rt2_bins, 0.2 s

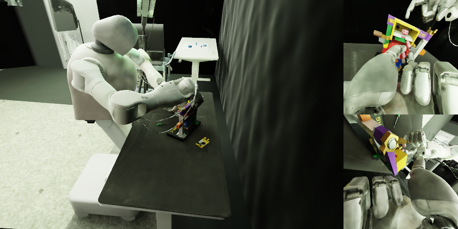R 489 -32 232, -35 46 -82, -94 -19 29, 94, tips -67 -41 197, -71 -153 196, -28 -79 96, -7 -84 89, 10 -90 78. L 416 64 151, 75 -61 26, -49 -78 -40, 15, tips -41 82 191, -39 103 190, -25 77 97, -6 79 93, 13 85 83. Camera 473 -1095 816, -6 84 -53, 100 7 0

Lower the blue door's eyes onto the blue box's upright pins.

0 128 128 128 128 128 128 0 128 128 128 128 128 128 128 128 128 128 128 128 128 128 128 126 127 130 132 125 126 212 128 128 128 128 128 128 128 128 128 128 128 128 128 128 128
